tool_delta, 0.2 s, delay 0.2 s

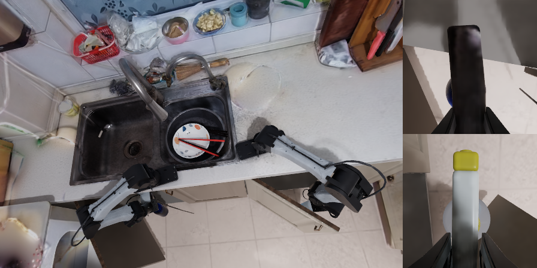R 307 1270 139, 24 97 -3, 5 -4 -100, 25. L -572 1319 156, -15 94 30, 96 7 27, 23. Camera 928, -19 90 39, 98 21 0

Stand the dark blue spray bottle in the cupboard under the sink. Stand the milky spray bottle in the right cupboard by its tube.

R445460529505496490475 L534542528490514503477
